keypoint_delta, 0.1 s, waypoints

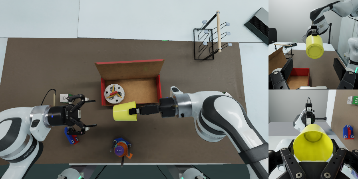R 0 531 -7, -99 10 -10, 10 99 3, 77. L -133 529 -13, 100 0 8, 8 0 -100, 88. Camera 882, 2 99 15, 100 -2 0

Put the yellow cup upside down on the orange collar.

R484510497507521510490441504 L500499499499501503501501494
